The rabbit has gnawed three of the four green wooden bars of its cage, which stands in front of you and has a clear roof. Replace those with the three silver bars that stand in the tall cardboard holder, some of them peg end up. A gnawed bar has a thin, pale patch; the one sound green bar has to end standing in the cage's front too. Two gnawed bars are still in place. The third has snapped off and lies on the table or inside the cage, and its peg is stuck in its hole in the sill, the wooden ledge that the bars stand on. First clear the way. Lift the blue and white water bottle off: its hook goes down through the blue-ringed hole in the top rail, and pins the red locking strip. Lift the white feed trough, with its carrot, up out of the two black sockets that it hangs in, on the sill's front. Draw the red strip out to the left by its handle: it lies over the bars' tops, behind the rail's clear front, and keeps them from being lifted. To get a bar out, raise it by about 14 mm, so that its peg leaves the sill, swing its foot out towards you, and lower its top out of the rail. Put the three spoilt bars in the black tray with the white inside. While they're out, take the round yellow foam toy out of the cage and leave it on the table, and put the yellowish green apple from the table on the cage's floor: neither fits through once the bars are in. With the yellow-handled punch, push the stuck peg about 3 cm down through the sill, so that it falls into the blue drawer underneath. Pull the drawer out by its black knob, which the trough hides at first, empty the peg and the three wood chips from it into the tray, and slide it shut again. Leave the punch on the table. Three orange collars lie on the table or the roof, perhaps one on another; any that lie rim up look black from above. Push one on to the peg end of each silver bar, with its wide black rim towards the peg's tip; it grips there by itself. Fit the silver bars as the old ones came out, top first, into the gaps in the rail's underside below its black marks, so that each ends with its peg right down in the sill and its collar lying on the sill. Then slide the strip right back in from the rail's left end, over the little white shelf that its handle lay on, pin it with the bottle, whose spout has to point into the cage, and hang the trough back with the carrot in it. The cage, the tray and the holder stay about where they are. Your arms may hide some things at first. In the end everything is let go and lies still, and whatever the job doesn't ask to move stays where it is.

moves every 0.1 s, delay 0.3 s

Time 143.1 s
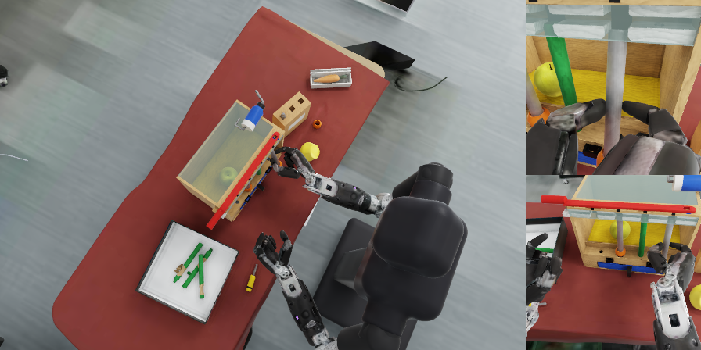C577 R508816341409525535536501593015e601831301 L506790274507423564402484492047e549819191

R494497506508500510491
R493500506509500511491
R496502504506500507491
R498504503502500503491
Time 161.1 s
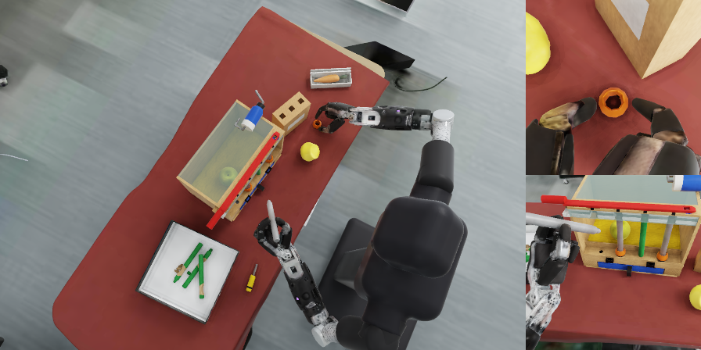C577 R551846382441579486478500598037e639794360 L506778283503413550401491490014e549823205

hold
hold
R498499500
R498499500
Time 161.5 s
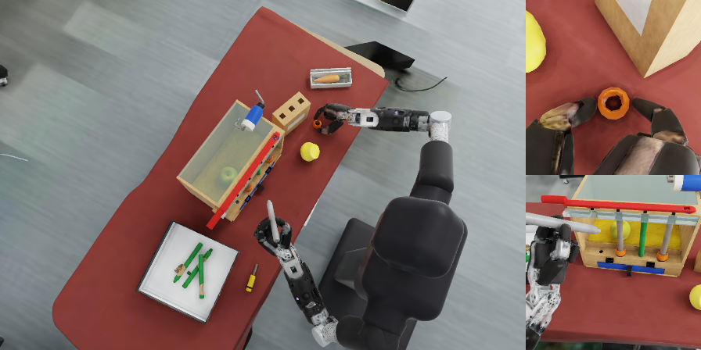C577 R550848382440579486478500598037e638796360 L506778283503413550401491490014e549823205

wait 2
R500499500500500500460 L503506513488503496491
R500499500500500500460 L507513527475506493491
R500499500500500500476 L508514530472507494491
R500500500500500500476 L508514530473507494491
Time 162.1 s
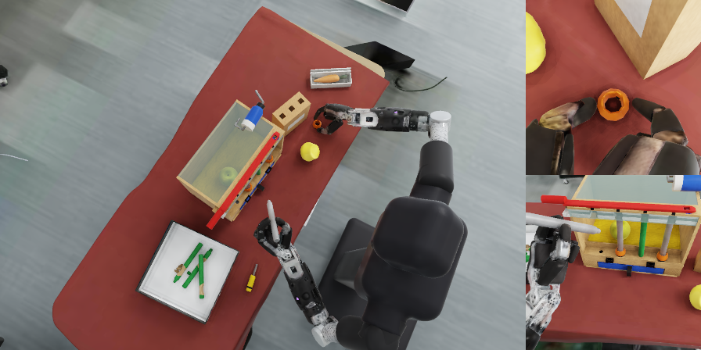C577 R550848382440579487478500598034e637796360 L506779284502415553401492491014e548822205

R500489500500500500476 L508513530473507493491
R500478499 L508512530472508493491
R495470487499494500490 L507512530473508493491
R491467473497489500490 L507511530473507493491
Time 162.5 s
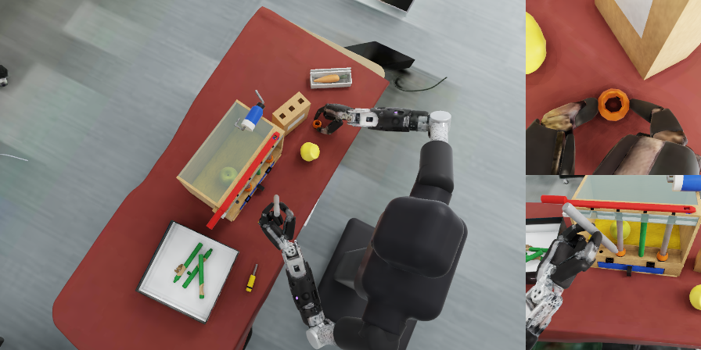C577 R550847382440579486478500597031e638795360 L509786297500444583400503502014e543820204

R486467463496485499490 L508514531473507493491
R483469457495481499490 L509515531474507494491
R481475454494478499490 L509521517484505496491
R480480452494476498490 L508525504494502498491
